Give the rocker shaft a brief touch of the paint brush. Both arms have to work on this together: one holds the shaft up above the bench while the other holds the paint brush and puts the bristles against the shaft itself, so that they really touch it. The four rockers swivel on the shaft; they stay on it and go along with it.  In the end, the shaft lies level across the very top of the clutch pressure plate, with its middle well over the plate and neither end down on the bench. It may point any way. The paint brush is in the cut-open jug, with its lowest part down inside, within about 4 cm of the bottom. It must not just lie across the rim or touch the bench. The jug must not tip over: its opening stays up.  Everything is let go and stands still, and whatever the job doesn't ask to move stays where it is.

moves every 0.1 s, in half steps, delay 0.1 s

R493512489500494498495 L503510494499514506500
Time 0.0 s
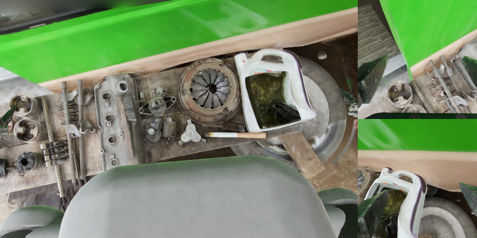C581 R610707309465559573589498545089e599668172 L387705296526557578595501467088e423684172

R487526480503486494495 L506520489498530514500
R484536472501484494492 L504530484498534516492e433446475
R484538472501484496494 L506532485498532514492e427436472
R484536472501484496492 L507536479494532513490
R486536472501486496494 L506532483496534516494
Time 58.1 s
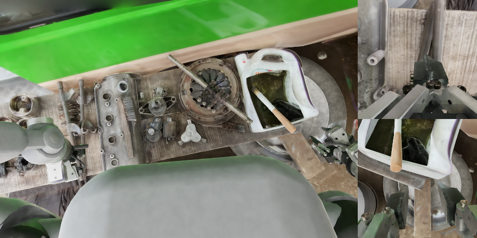C581 R601745279483586549577481560039e596651158 L421768260502600492403500477000e372616260

L484508496
L483502494
L479500491
L478500495
L490480497
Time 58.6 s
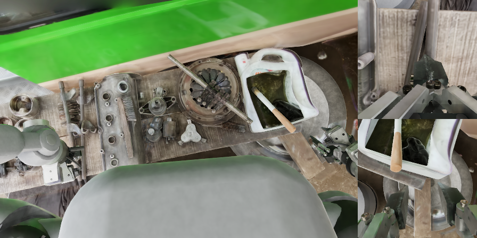C581 R601745279483586549577481560039e596651158 L418770259502600492403500477000e371616258

L502460500
L511438495500502498514
L506428489500500498512
L502420482500500500526
L504416482500500500519
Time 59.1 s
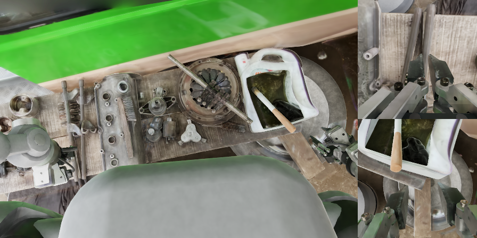C581 R601745279483586549577481560039e596651158 L416757258501600491403499477012e367608247

L506414483500500498529e487458389
L504414484500500498520e509416447
L505448493502500498513
L499482496
L501498494
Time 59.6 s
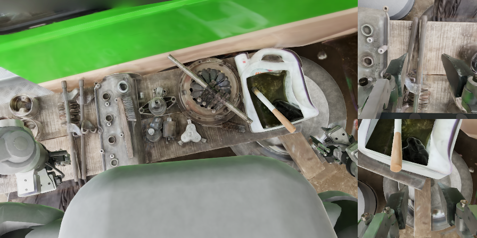C581 R601745279483586549577481560039e596651158 L416740255501600492403499478043e367594232

hold
hold
hold
hold
hold
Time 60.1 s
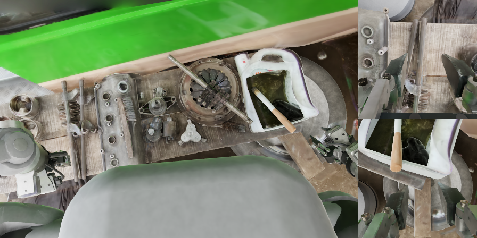C581 R601745279483586549577481560039e596651158 L416740254502600491403500478043e367594232

hold
hold
hold
hold
hold
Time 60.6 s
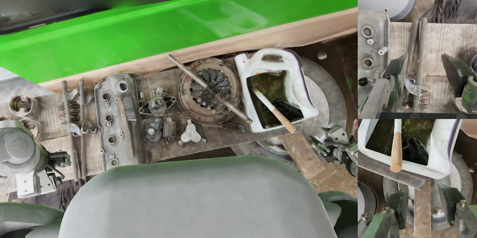C581 R601745279483586549577481560039e596651158 L416740254502600491403500478043e367594232

hold
hold
hold
hold
hold
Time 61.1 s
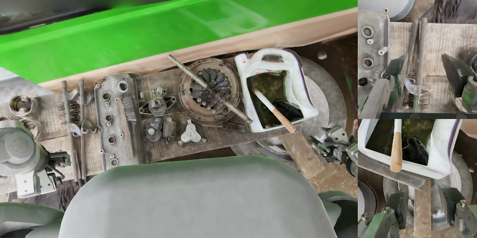C581 R601745279483586549577481560039e596651158 L416740254502600491403500478043e367594232

done
